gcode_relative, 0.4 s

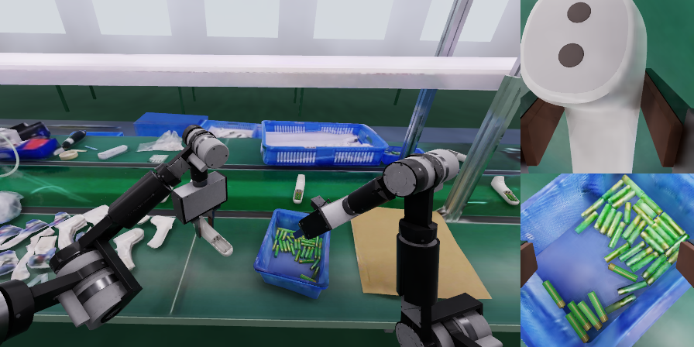R 589 -129 161, 48 31 -82, 54 -84 0, 74. L 659 156 83, 2 3 -100, 73 -68 -1, 36. Base. Camera 129 -2 601, 85 0 -52, 1 -100 2

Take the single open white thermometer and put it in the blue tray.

T1 G91 G1 X-21.3 Y88.1 Z-2.3 A-0.1 B0.5 C9.3 S63.1
T2 G91 G1 X-46.4 Y-34.2 Z31.9 A4.4 B-4.4 C4.0 S22.1
